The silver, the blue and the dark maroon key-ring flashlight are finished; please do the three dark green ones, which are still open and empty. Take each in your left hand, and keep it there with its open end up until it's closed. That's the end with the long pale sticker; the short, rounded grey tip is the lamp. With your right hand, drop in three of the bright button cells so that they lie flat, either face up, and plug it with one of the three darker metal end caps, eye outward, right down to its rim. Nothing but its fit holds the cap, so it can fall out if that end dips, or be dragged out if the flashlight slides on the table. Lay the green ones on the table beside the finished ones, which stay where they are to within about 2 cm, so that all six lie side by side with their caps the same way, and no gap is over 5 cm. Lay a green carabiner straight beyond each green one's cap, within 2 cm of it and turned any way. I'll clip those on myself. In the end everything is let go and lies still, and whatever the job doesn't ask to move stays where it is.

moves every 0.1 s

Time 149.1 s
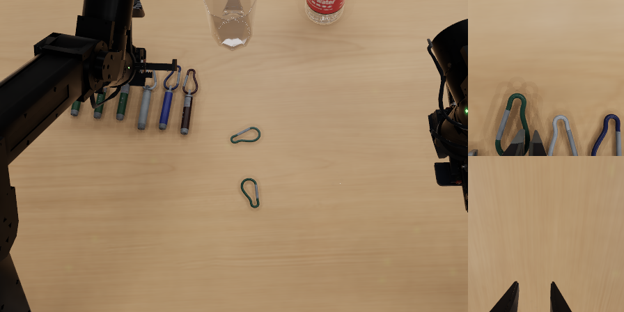C569 R557693318500600500501500400019 L446712369504587550600500492003

L503510509504501499498
L503509507504501499498
L503504507504501499498
L503499507503501499498
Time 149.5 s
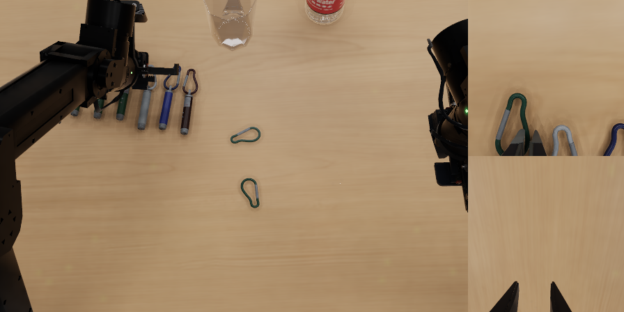C569 R557693318500600500501500400019 L446716370505586552600500492003

L502499505
L502499504
L502499503
L502499503
L502499503
L501499503
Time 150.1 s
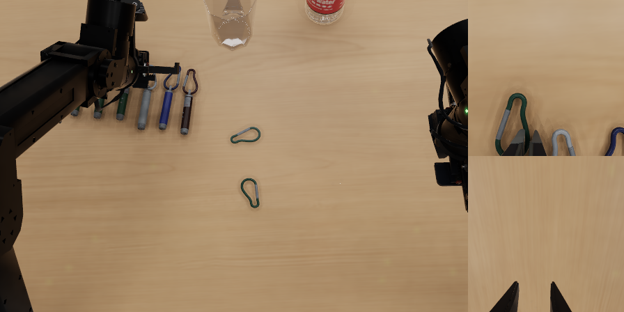C569 R557693318500600500501500400019 L446716370505585552600499491003

L501499502
hold
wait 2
L501499500501500500514
L500500500501500500509
